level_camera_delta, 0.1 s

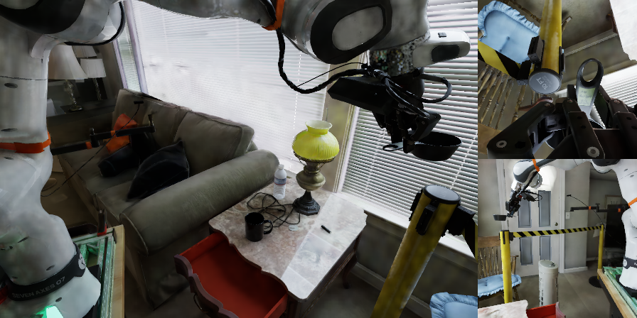R 341 192 450, 41 91 11, -26 0 97, 21. Camera 765, 0 45 89, 100 1 0

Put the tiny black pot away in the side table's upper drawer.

R499495500500500500479
